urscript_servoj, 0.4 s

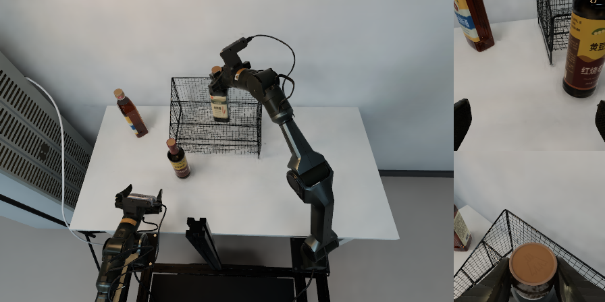R joints 32 113 -133 9 53 -12, 467 24 387, 65 57 -51, 66 -75 2, 34. L joints -4 0 2 -6 24 8, 172 280 129, 92 -7 -40, -12 -99 -9, 100. Camera -139 -31 982, 48 3 -87, 2 -100 -2
servoj([0.5515, 1.9754, -2.3133, 0.1567, 0.9251, -0.2084]) # right
rq_move(169) # right
servoj([-0.0754, 0.0085, 0.0315, -0.1055, 0.4113, 0.1409]) # left
rq_move(0) # left

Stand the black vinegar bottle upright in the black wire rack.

servoj([0.5150, 1.9079, -2.1082, 0.2550, 0.6847, -0.3236]) # right
rq_move(208) # right
